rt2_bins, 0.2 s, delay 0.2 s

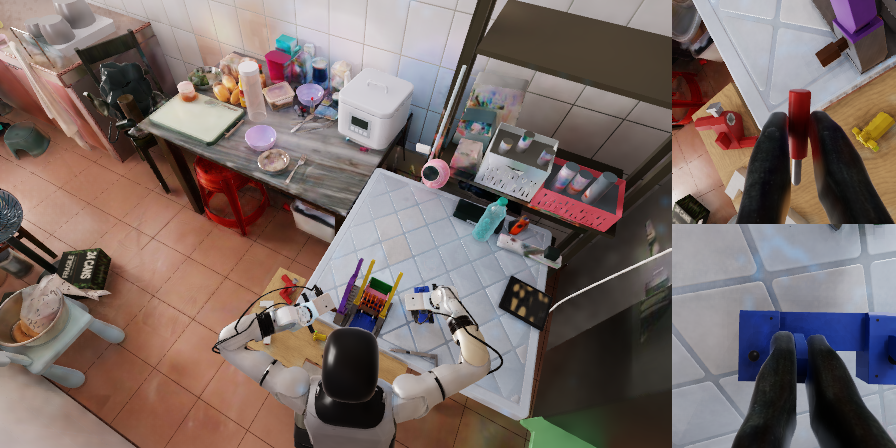R 308 -234 115, 18 16 -97, 97 12 20, 6. L 275 117 139, 52 -23 -82, -77 -53 -34, 12. Camera -139 36 1199, 57 3 -82, 8 -100 2

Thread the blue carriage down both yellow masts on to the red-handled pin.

0 134 128 135 117 118 141 255 127 109 130 132 112 116 255
